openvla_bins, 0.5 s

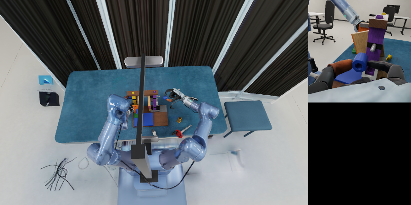R 90 -35 1208, -93 35 -9, -36 -85 39, 24, tips 3 102 109, -8 123 134, -13 79 74, -29 85 66, -47 88 59. L -206 -46 1203, -7 -100 6, -16 7 99, 14, tips -4 105 107, 14 121 132, 23 76 91, 36 82 75, 55 87 71. Camera 1265, -1 -48 -88

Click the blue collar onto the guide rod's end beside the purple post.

120 122 128 115 125 139 0 128 128 128 128 128 128 128 128 128 128 128 128 128 128 128 128 128 128 128 128 128 0 128 128 128 128 128 128 128 128 128 128 128 128 128 128 128
